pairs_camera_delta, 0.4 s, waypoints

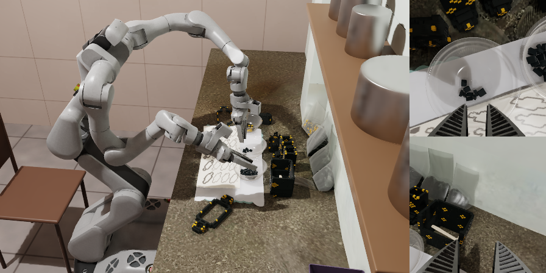R 184 110 1700, 85 41 33, 18 36 -92, 49. L 183 8 2065, 11 84 53, -38 53 -76, 27. Camera 1262, 0 -83 -56

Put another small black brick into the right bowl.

R: rotation rx=+0.0 ry=+0.0 rz=-0.1 grip=+1 | L: position x=+28 y=+20 z=+21 rotation rx=+0.7 ry=-0.9 rz=+1.2 grip=-6
